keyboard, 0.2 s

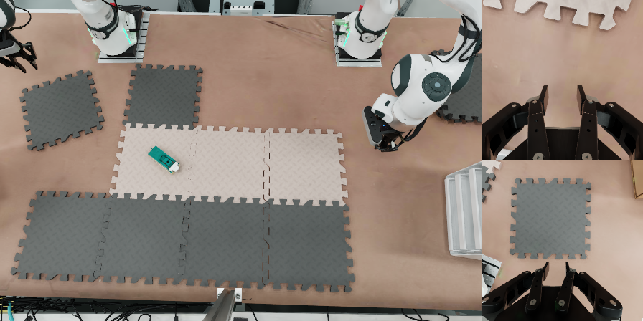R -828 931 701, 4 99 -12, -93 -1 -37, 41. L 469 949 394, 2 100 1, -15 0 99, 42. Camera 1041, -1 95 32, 100 1 0

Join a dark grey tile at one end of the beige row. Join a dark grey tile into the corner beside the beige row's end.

L> d27 w10 q3
